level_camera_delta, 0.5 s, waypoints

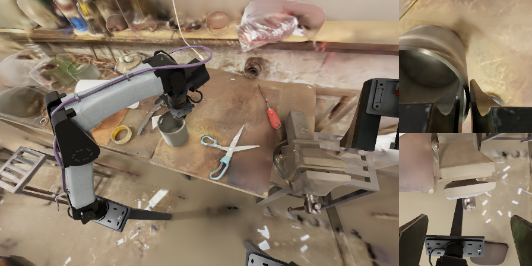R 270 289 116, 12 88 46, 96 1 -26, 87. L -136 486 356, -26 89 39, 85 2 53, 6. Camera 590, -12 86 49, 99 14 0

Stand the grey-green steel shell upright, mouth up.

R500500500 L500505500500500499518
